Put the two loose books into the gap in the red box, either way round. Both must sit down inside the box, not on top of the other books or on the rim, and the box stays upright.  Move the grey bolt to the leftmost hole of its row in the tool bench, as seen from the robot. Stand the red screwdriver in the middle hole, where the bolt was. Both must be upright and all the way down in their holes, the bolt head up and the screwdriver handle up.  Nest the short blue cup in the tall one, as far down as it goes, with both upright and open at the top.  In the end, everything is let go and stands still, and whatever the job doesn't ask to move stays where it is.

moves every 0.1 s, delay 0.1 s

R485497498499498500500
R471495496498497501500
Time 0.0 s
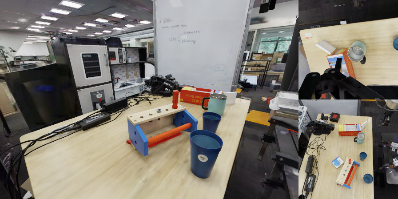C520 R603472382518597516426524437088e680410293

R465493495498496501500
R456497495497496501500
R451503496497497501500
R452506496497497501500
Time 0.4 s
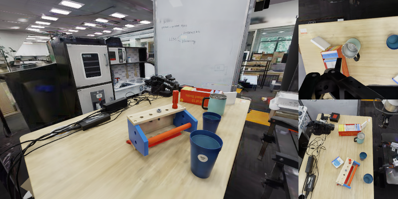C520 R595472380516597516429523433088e678408296

R451510496497497501500
R450512496497497502500
R453511496497498502500
R453513496497498502489
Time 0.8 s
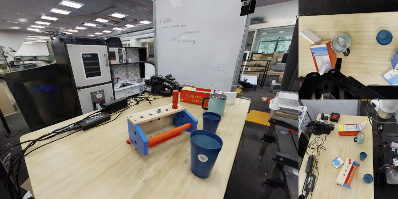C520 R582476379515598515433521429088e671405302

R452515495496497502489
R455514495497497502491
R453516495497497502492
R452517495497497502492
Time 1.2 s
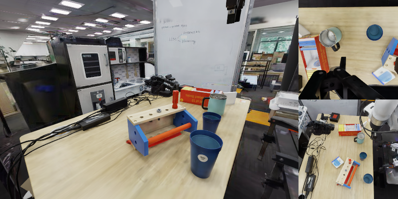C520 R571481377513598513436519426076e664403307

R455516495497498502493
R454519495496498502491
R453520495496498502491
R456519495497498502493
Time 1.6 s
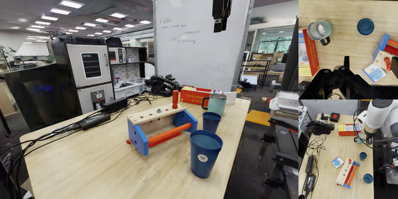C520 R559488375512599512439516423063e657402313

R455521495497497502492
R454523495497497502492
R458521496497497502492
R457523496497497502492
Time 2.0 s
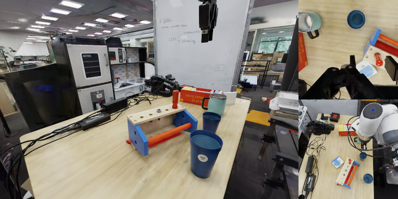C520 R548495373510599510442514419051e649402319

R457525496497497502493
R459523496497498502494
R459526497498497502500
R458528497498497502500
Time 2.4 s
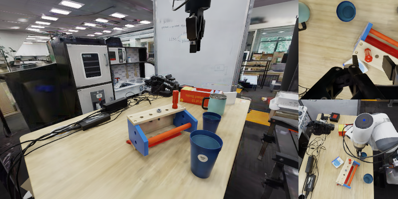C520 R538503371508599507446510417044e640403325

R461526498499497501500
R462528499499497501500
R462530501499496501500
R465529502500497502500
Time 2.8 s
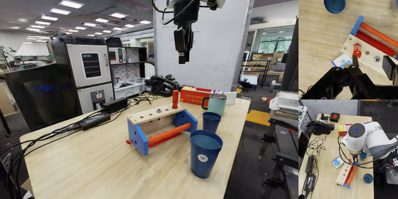C520 R529512369506600504449507414044e632405330

R465532502500496502500
R466534502500496502500
R468532502500496501500
R470535502500496501500
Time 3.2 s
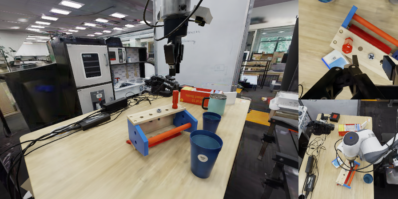C520 R521522368504600502452504412044e624409336

R470538502500495502500
R473536503500495502500
R476538503500495502500
R478540504500495502500
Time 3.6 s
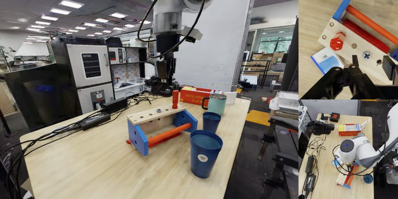C520 R515534367503600501456502410044e616414340

R481537504500494502500
R484536505501495502500
R486532505501495502500
R488527506501496502500
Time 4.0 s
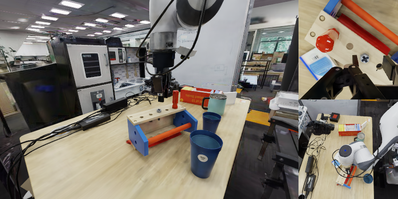C520 R511546366502600499459500409044e610419344

R490522506501496501500
R491513507502497501500
R492510507502497501500
R492508507502498501500
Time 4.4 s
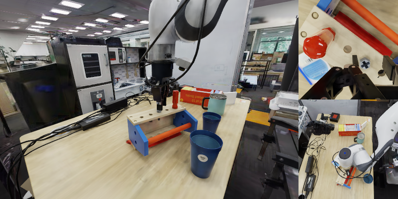C520 R510554365501600498461499408044e606423347

R493508507502498501500
R494509508502498501500
R494509508502498501500
R494509507503498501500
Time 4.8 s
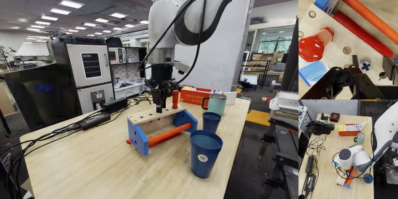C520 R510556365501600498461498408044e605424347

R494507507503498501500
R494504506502498501500
R494501506
R494500507
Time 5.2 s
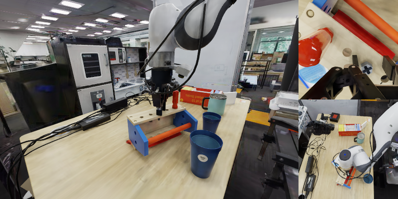C520 R510558366501600498461499408044e604425348

R494499507
R495499507
R496500506
R497500504
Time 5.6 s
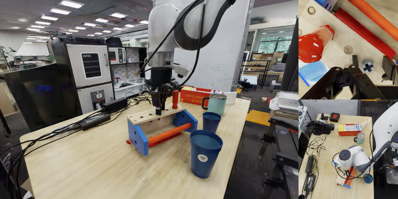C520 R509558367500600499462499408044e604425348

R498500502
hold
hold
hold
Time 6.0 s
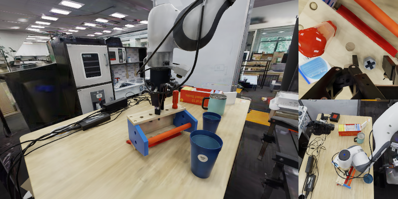C520 R508558367500600500463500407044e604426348

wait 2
R500499501500501500489
R500497502500501500489
R500497502500500500460
R501498501500500499467
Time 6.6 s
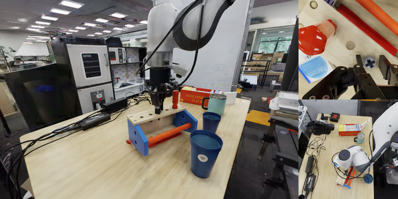C520 R508558368500600500463500407032e604426348

R501499500500500499468
R501499500500500499479
R502499500500500499484
R502499500500500499484
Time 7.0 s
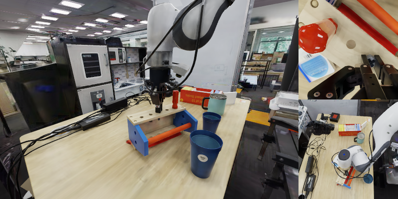C520 R508558368500600500463500407016e604426348

R502499500500500499484
hold
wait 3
R501494500
R501489499
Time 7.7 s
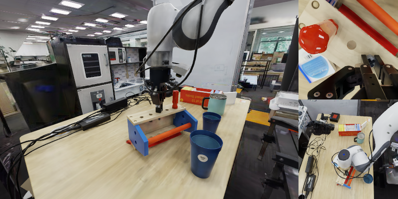C520 R508558368500600500463500407016e604426348

R502483499
R503477498
R504471497
R504467497
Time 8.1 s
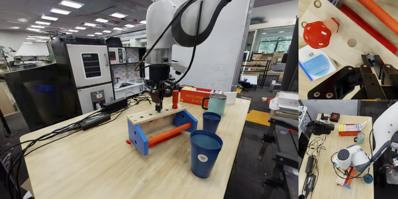C520 R508555368501600501463501407016e604425347

R504466497
R504466497
R503467496
R502468496497501501490
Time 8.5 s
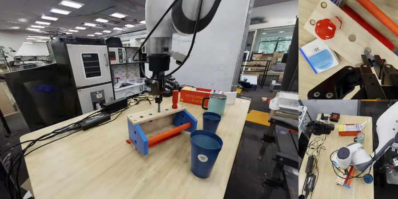C520 R508547369501600503463503407016e607422345

R496474491497501501490
R491479487497501501490
R479489479496501501490
R471496473496502501490
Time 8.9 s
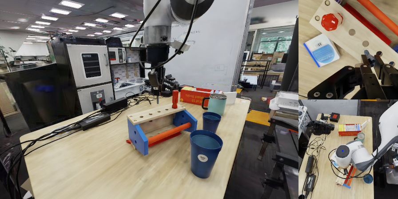C520 R506539369501600503464503407016e609420344

R468502472496502501490
R468509473496503500490
R470513478497503500490
R473514483497503500490
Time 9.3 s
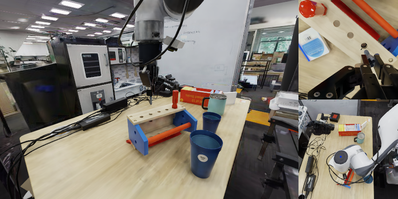C520 R499538362501600502465502406016e605422343

R477513487498503500490
R483509492498503500490
R488510496499503500490
R492510498499503500490
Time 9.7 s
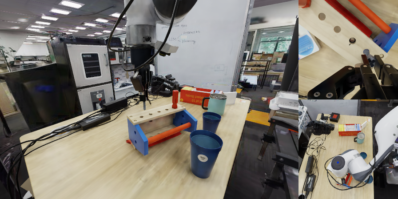C520 R493542358501600500465501407016e601427343

R494511498
R495512498
R495510498
R495510498
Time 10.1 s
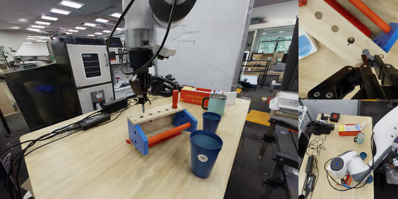C520 R493544357501600500464500407016e599428344

R494510499
R494508499501502502490
R494506499501502502490
R494504499500503502490
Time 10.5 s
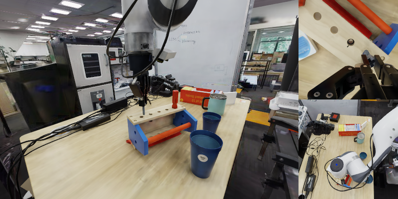C520 R493546357502600500464501407016e598429344

R494503499500503502490
R494503500500503502490
R494503499500502502490
R495503499
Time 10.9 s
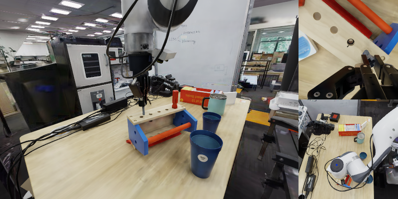C520 R492546357502600500463501407016e598429344

R496502499
R498501500
hold
hold
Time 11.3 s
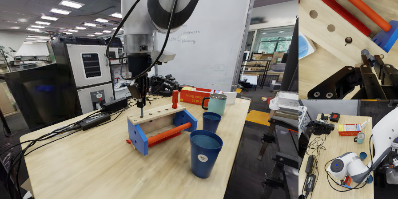C520 R491547357501600500462500407016e598430344

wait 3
R500500502
R499500503
R499501503
R499503502
R499505501
R499506500
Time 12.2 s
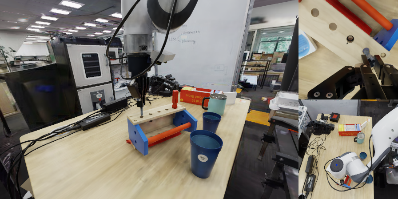C520 R491547358500600500462501407016e598430344

R499507500
R499508500
R499506500
R499504500
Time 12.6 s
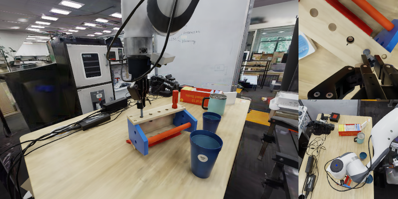C520 R491549358501600500462500407016e597431344

R499502500
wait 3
R500507500
R501515500
R501521500
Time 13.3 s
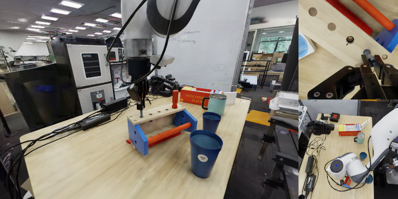C520 R491550358501600500462500407016e596432345

R501525499
R501520499
R501513499
R500505500500501500522
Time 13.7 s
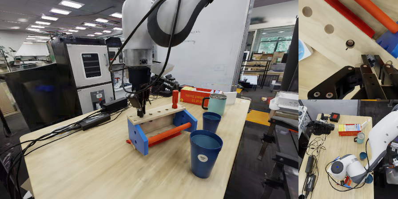C520 R491557358501600500463500407016e594434345

R500500500500501501522
R500493500500501500522
R501488500500501500513
R503474500
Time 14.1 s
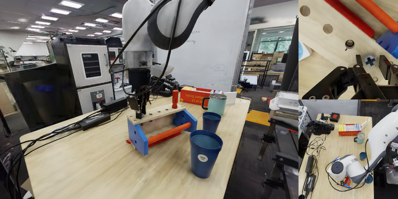C520 R490557358500600500463500407038e594434345

R505461500500502499500
R515450503500505499500
R523444504499507498500
R535446508498508498505
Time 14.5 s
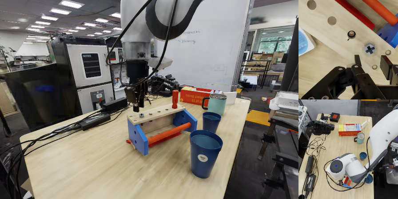C520 R488549360498600502461501408037e596432345

R545452510497509498505
R554461512497509498509
R559468513497509497505
R551478506497507497500
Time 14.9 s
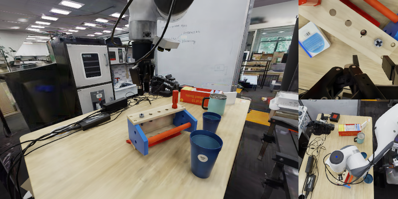C520 R496535367498600503453502412047e605423343

R552483505497507498500
R553485506497507498500
R546489504497506499500
R548491508497507499500
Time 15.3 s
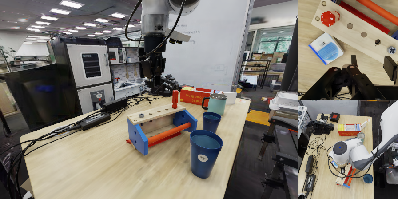C520 R506532372500600503448502415047e612417343

R551493510497507500500
R543495507497506501500
R544504507497506501500
R543512507497506501500
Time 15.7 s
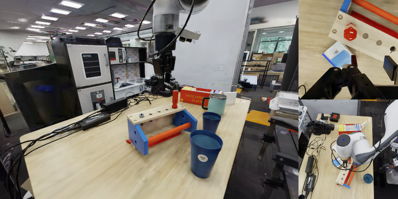C520 R516531377501600502442503419047e617414342

R536512503497504501500
R528518499498503501500
R520520495498502501500
R515515493
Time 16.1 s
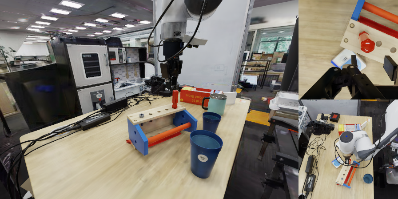C520 R522536380501600502439502421047e619413342

R511516493
R509517494
R507518495
R507514496
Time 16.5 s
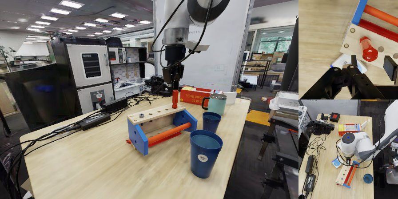C520 R523541379500600502439501421047e618414343

R507513497
R507511497
R507511497
R507512497
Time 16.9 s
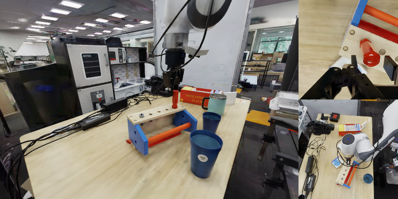C520 R523544379500600501439501421047e617415344

R507512497
R507511497
R507508497
R507505497
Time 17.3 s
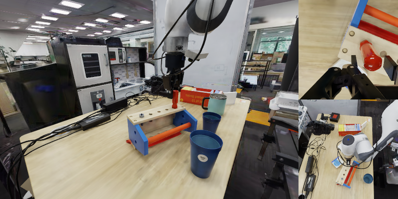C520 R523547379500600500439500421047e616416345

R507503498
R507501498
R507501498
R505500498
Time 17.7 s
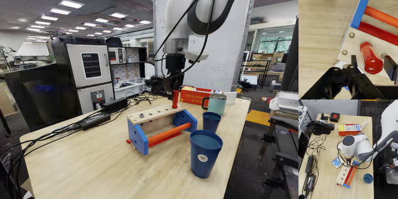C520 R524548379500600500438500421047e615416345

R504498499
R503497500
R502496500
R502496500
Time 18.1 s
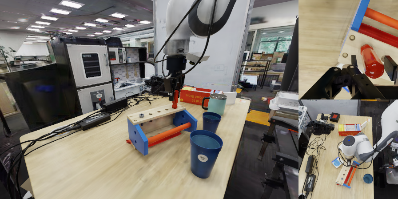C520 R525548378500600500438500421047e616416345

R501497500
R501498500
hold
hold
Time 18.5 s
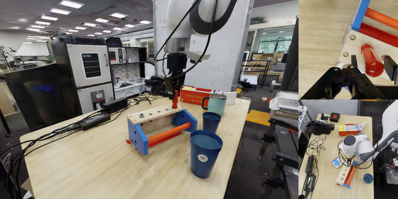C520 R525547378500600501438501421047e616415344

hold
hold
R500501500499500500460
R500501500499500500460
R500501500499500500460
